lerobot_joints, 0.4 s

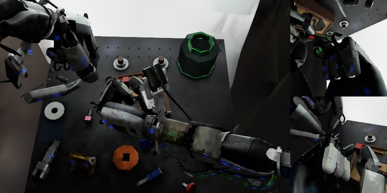R joints -31 -81 64 -29 18 -140, 506 21 112, 73 3 -68, 11 -99 7, 10, tips 41 88 64, 42 51 69, 23 74 2, 36 73 -13, 47 71 -29. L joints -4 -74 90 5 53 25, 500 87 173, -35 -71 -61, 84 6 -55, 23, tips 34 -96 76, 32 -45 78, 25 -73 17, 41 -70 5, 56 -67 -8. Camera 165 -14 701, 46 -1 -89, -2 -100 0
{"right_j1.pos": -31.1, "right_j2.pos": -81.1, "right_j3.pos": 63.9, "right_j4.pos": -29.4, "right_j5.pos": 18.1, "right_j6.pos": -139.8, "right_grip.pos": 11, "right_thumb_x.pos": 40.6, "right_thumb_y.pos": 88.0, "right_thumb_z.pos": 63.6, "right_index_x.pos": 42.2, "right_index_y.pos": 51.2, "right_index_z.pos": 68.8, "right_middle_x.pos": 22.8, "right_middle_y.pos": 74.1, "right_middle_z.pos": 1.9, "right_ring_x.pos": 35.9, "right_ring_y.pos": 73.0, "right_ring_z.pos": -13.0, "right_little_x.pos": 47.2, "right_little_y.pos": 70.9, "right_little_z.pos": -29.0, "left_j1.pos": -3.9, "left_j2.pos": -74.0, "left_j3.pos": 90.3, "left_j4.pos": 5.0, "left_j5.pos": 52.6, "left_j6.pos": 25.3, "left_grip.pos": 24, "left_thumb_x.pos": 34.1, "left_thumb_y.pos": -96.1, "left_thumb_z.pos": 76.2, "left_index_x.pos": 32.2, "left_index_y.pos": -45.2, "left_index_z.pos": 77.8, "left_middle_x.pos": 25.5, "left_middle_y.pos": -73.2, "left_middle_z.pos": 16.8, "left_ring_x.pos": 40.7, "left_ring_y.pos": -69.8, "left_ring_z.pos": 4.8, "left_little_x.pos": 56.4, "left_little_y.pos": -66.7, "left_little_z.pos": -7.5}

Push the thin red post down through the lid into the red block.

{"right_j1.pos": -31.6, "right_j2.pos": -81.5, "right_j3.pos": 64.4, "right_j4.pos": -28.7, "right_j5.pos": 18.1, "right_j6.pos": -140.3, "right_grip.pos": 0, "right_thumb_x.pos": 40.6, "right_thumb_y.pos": 88.7, "right_thumb_z.pos": 63.8, "right_index_x.pos": 42.2, "right_index_y.pos": 51.1, "right_index_z.pos": 68.8, "right_middle_x.pos": 22.8, "right_middle_y.pos": 74.1, "right_middle_z.pos": 1.9, "right_ring_x.pos": 35.9, "right_ring_y.pos": 73.0, "right_ring_z.pos": -13.0, "right_little_x.pos": 47.2, "right_little_y.pos": 70.9, "right_little_z.pos": -29.0, "left_j1.pos": -3.9, "left_j2.pos": -74.0, "left_j3.pos": 90.3, "left_j4.pos": 5.0, "left_j5.pos": 52.6, "left_j6.pos": 25.3, "left_grip.pos": 28, "left_thumb_x.pos": 34.0, "left_thumb_y.pos": -95.9, "left_thumb_z.pos": 76.2, "left_index_x.pos": 32.2, "left_index_y.pos": -45.4, "left_index_z.pos": 77.7, "left_middle_x.pos": 25.5, "left_middle_y.pos": -73.2, "left_middle_z.pos": 16.8, "left_ring_x.pos": 40.7, "left_ring_y.pos": -69.8, "left_ring_z.pos": 4.8, "left_little_x.pos": 56.5, "left_little_y.pos": -66.7, "left_little_z.pos": -7.5}
